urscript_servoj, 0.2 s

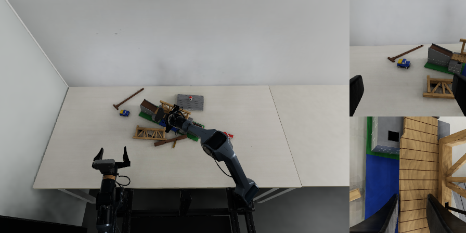R joints 46 131 -99 -28 34 -5, 446 46 61, 56 15 -81, 79 -41 46, 32. L joints 2 1 -2 2 15 0, 183 306 207, 99 6 -14, 6 -100 -6, 100. Camera -170 17 1070, 53 0 -85, -1 -100 -1
servoj([0.7969, 2.2857, -1.7228, -0.4811, 0.5937, -0.0832]) # right
rq_move(173) # right
servoj([0.0337, 0.0122, -0.0296, 0.0391, 0.2608, -0.0085]) # left
rq_move(0) # left

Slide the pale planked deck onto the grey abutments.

servoj([0.8186, 2.2721, -1.7312, -0.4931, 0.6354, -0.0629]) # right
servoj([0.0078, 0.0678, -0.0499, 0.0863, 0.2572, 0.0351]) # left
rq_move(35) # left
